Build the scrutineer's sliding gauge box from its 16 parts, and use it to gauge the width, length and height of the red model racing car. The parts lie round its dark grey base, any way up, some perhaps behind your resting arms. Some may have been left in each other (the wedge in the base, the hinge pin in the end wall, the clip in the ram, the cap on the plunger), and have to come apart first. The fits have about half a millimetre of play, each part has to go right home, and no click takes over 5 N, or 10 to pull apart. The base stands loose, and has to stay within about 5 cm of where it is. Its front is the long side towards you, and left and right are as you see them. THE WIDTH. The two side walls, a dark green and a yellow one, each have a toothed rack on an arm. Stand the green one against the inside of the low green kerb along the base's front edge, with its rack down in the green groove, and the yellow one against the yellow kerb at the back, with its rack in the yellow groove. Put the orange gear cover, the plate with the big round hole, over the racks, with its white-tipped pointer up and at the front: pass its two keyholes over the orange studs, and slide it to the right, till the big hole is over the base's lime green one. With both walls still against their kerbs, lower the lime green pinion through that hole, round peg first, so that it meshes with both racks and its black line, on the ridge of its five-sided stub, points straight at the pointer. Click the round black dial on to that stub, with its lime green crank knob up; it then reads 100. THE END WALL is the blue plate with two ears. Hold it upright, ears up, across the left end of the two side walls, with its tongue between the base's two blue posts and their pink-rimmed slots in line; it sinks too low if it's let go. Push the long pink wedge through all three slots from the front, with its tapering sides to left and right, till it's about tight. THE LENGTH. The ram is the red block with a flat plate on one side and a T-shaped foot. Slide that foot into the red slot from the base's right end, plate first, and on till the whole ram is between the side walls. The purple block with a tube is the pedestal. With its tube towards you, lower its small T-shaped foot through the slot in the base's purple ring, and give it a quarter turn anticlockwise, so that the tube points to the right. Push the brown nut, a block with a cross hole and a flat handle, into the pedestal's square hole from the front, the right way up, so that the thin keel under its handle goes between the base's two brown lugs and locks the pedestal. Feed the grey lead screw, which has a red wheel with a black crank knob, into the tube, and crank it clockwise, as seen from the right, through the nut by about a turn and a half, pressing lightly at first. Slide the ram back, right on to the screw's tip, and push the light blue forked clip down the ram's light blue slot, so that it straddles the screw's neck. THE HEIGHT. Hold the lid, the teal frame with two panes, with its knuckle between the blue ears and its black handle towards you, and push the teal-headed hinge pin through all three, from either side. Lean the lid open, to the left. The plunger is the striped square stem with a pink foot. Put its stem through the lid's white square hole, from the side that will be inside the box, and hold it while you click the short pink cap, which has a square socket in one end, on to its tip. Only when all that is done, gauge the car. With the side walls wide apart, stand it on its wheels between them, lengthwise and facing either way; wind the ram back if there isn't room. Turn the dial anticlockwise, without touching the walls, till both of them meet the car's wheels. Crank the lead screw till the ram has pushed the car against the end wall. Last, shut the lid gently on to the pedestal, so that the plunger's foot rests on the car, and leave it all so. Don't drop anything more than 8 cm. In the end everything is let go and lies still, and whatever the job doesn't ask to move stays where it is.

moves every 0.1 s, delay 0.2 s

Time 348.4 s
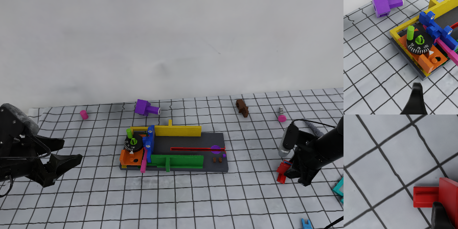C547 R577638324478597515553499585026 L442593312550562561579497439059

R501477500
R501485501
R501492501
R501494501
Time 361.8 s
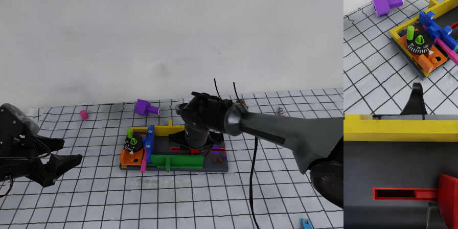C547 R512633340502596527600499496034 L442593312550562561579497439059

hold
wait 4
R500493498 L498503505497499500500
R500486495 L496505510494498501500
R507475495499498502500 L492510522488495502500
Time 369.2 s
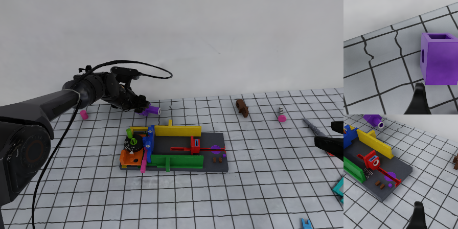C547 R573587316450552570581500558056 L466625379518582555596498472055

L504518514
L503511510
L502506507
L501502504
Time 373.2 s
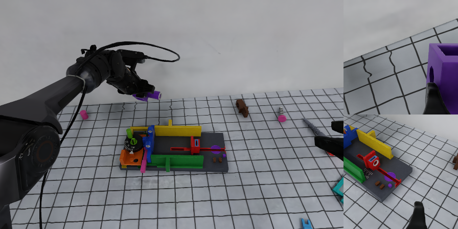C547 R573587316450551570581500558056 L472609378517583554595500468036

L524506461494509507490
L524506459495509507490
L518505469496507505490
L517505468496507506490
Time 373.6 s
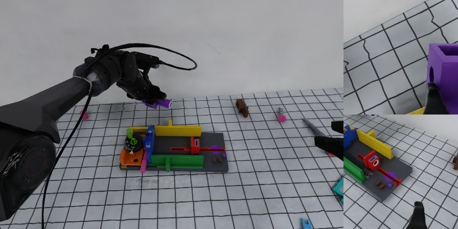C547 R573587316450551570581500558056 L481608366517586548591505459036

L516505464496508507490
L517506458496509508490
L514505467497508506490
L511505466497508506490
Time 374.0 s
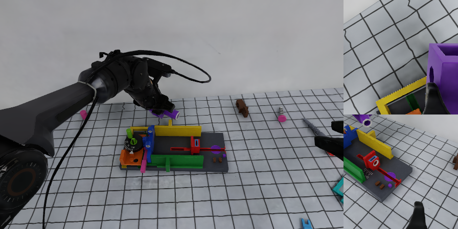C547 R573587316450551570581500558056 L486608356515589544587509451036

L510506462496508507490
L511507455496510509490
L508506465497508507490
L505506464497508507490
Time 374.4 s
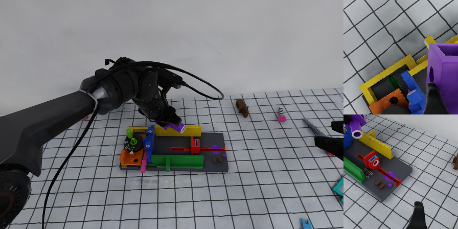C547 R573587316450551570581500558056 L491607343513591540580514442036

L503506461497508508490
L503507454497510510490
L503507464497508508490
L499507464498508508490
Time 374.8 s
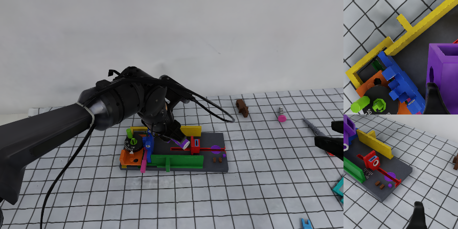C547 R573587316450551570581500558056 L492607333511592538574518435036

L496507461498509509490
L495508454498511511490
L496507464498509509490
L493511465498509510490
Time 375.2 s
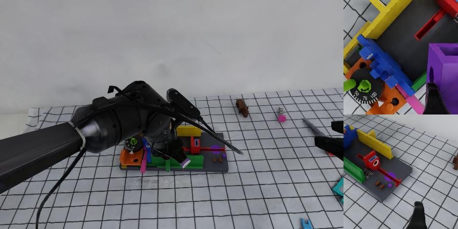C547 R573587316450551570581500558056 L492607321507593537565524428036

L490514463498510511490
L489516463498510512490
L491527473495507513490
L493538483493504514490
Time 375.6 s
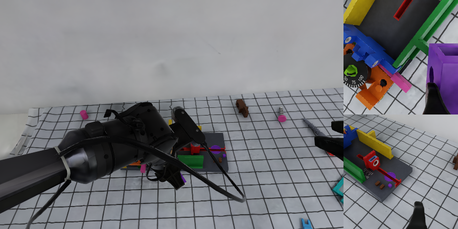C547 R573587316450551570581500558056 L491610308502594535553529420036

L494543489492503514490
L494549492492502513490
L494550494493501511490
L496538495495501507490
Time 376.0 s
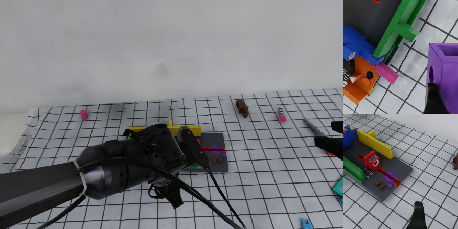C547 R573587316450551570581500558056 L490618306493595530548530418036

L498530496497501504490
L498524497498501503490
L498520497498501502490
L497518496498501503490
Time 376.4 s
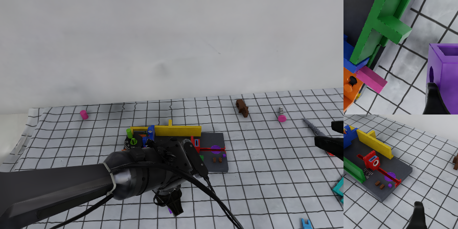C547 R573587316450551570581500558056 L489627306489595528547530417036

L496514496498501503490
L496512496498501503490
L496511495498501503490
L496511495498501503490
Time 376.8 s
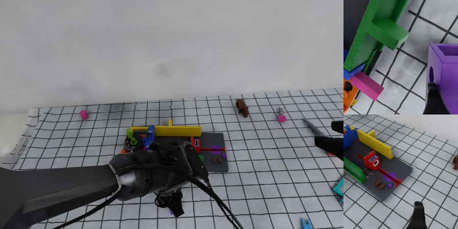C547 R573587316450551570581500558056 L490629306489595528547530417036

L496510495498501503517
L496510495498501503517
L497509496498501502515
L498506497
L499503498
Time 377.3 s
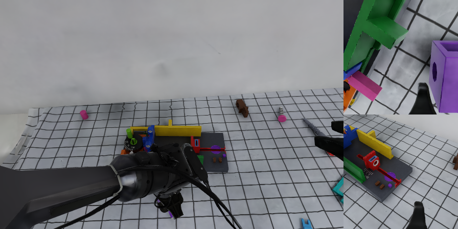C547 R573587316450551570581500558056 L489630305488596527546530416051

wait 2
L500497498
L501493497
L502483494
L503473492
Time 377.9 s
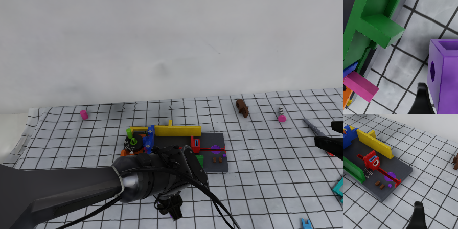C547 R573587316450551570581500558056 L489631305487596527545529416052

L504470493
L504472494
L503481496
L501487498
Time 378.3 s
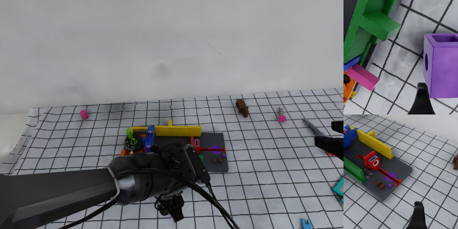C547 R573587316450551570581500558056 L490625303487595527544530415052

L501491499
L501492500
L502492500
L502492500
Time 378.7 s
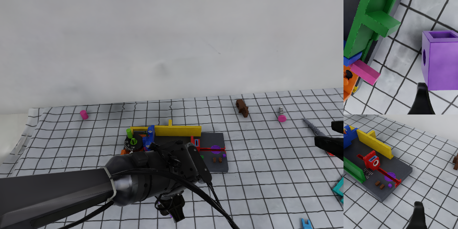C547 R573587316450551570581500558056 L490624302486595526544530415052

L501493500
L501496500
L500498500
hold
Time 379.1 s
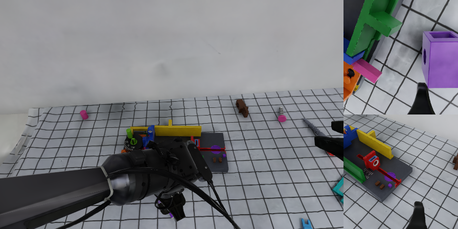C547 R573587316450551570581500558056 L490622302487596527545529416052

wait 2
R497504499497499500500 L493500501498499500500
R494508498494499500500 L486500501495497499500
R489516495487498501505 L473500501490495496500
R486524494481497501505 L460501500486493494500
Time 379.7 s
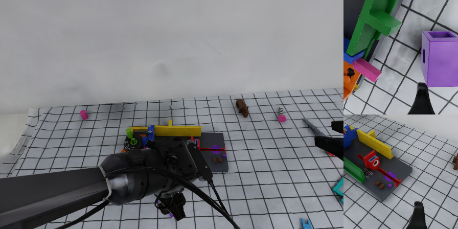C547 R573587316449552569581501559056 L489621302488596525546528415052

R491521496484499501500 L466503498488494496500
R491524495482500499500 L467502494488494493500
R488528494480500498500 L465501492487493490500
R486532492477500496500 L463498492487493485500
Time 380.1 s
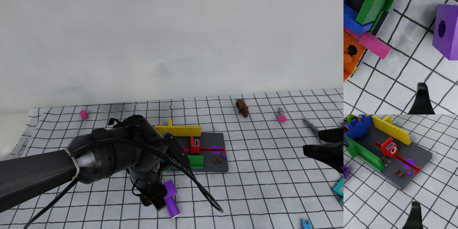C547 R567592313445562556578514561061 L479620303494599512553514417052

R487534491476501495500 L465495492489493483500
R488534492476502492500 L471493492493493481505
R489533492477503490500 L475491494496493479505
R489533494479504486500 L479489497500493479500
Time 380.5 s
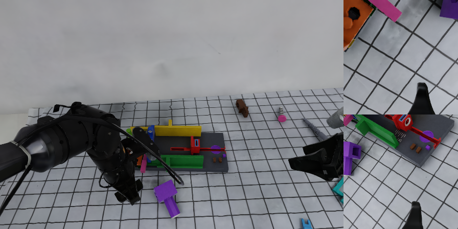C547 R561603309447578533578529556061 L467617302515599501563491422055

R489532495481505484500 L481487499503493479500
R487531499485506481505 L483485502506493480500
R485530502488507479505 L483484504509493481500
R481526507494507479500 L484483506512493483500
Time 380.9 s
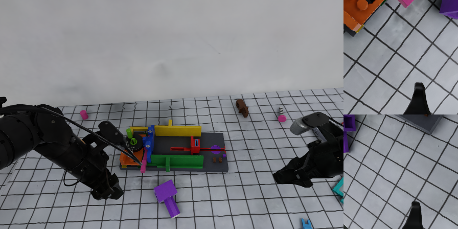C547 R556612306460590516583528548063 L461612303535594506565481427056

R477523510499507479500 L483482508514493484500
R470518512505506482500 L483482509515492487500
R465514514509506485500 L482481510516492489500
R473509513509504490500 L488488506511494492500
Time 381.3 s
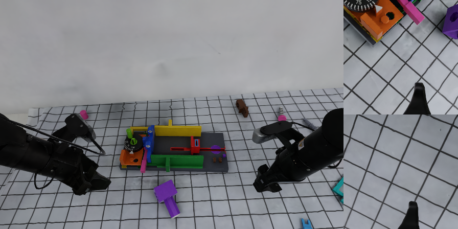C547 R549620306483598511591511541065 L454605306550583524568480429056

R470506511510503494500 L488489505510495494500
R465504509512501496500 L487489505510494495500
R460503508513500497500 L486489506511494495500
R457502505513499500500 L486489506511494496500
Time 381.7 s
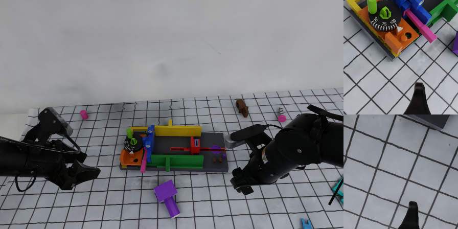C547 R539623308495598520593497538065 L450599308553575540572486432056

R455501502513499502500 L486489505511494496500
R452501500512498503500 L485489505511493497500
R464500501510498503500 L489493503508495497500
R464500498509497504500 L493496502505496498500
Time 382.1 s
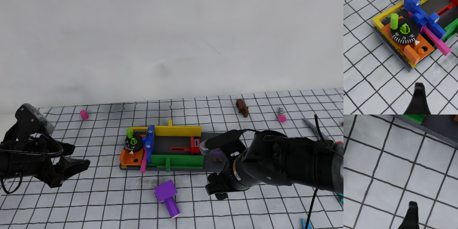C547 R524624308496594533593491537065 L444594311551566555576494436056

R461500493509496506500 L494498501504497498500
R454499490509496507500 L494498500504497498500
R463499492508496506500 L495500500502497498500
R466499491507496506500 L498501499
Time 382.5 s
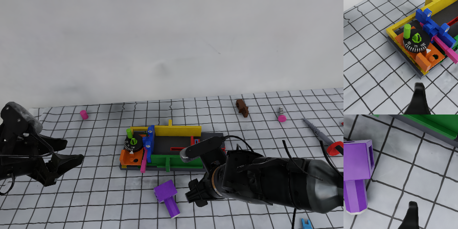C547 R515624306492592539592492538065 L442593312550563560578498437056

R468499490506496506500 L500503498
R467499489505496507500 L500503498
R470499489505495506500 L500503498
R475499491504496505500 L500504499
